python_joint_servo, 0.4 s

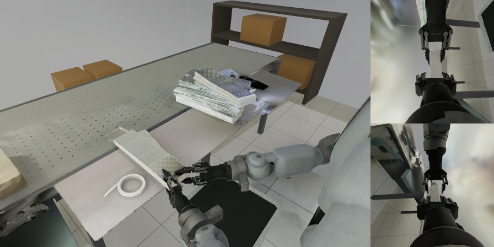R joints -52 76 -28 91 -66 -6 -1, 482 209 55, 66 75 -6, 10 -1 100, 40. L joints 59 -20 31 -106 22 22 -36, 514 246 54, 94 -32 -8, -9 0 -100, 68. Camera 67 611 688, 57 -60 -57, -73 -69 0
right.servo_j([-0.900, 1.327, -0.496, 1.593, -1.154, -0.112, -0.014])
right.gripper.move(0.040)
left.servo_j([1.028, -0.350, 0.543, -1.851, 0.387, 0.382, -0.637])
left.gripper.move(0.068)

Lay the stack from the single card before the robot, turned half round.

right.servo_j([-0.888, 1.315, -0.512, 1.591, -1.144, -0.122, -0.009])
right.gripper.move(0.000)
left.servo_j([1.021, -0.353, 0.542, -1.848, 0.391, 0.384, -0.623])
left.gripper.move(0.000)
